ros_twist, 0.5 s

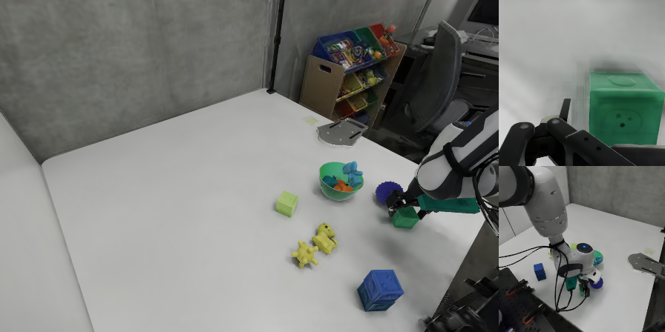R 454 -145 29, -1 0 -100, 56 83 -1, 88. Camera 281 543 655, 65 -38 -67, -47 -88 4

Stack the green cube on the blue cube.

twist: {linear: {x: 0.000, y: -0.001, z: 0.000}, angular: {x: 0.00, y: 0.00, z: 0.02}}
gripper: {position: 0.048}
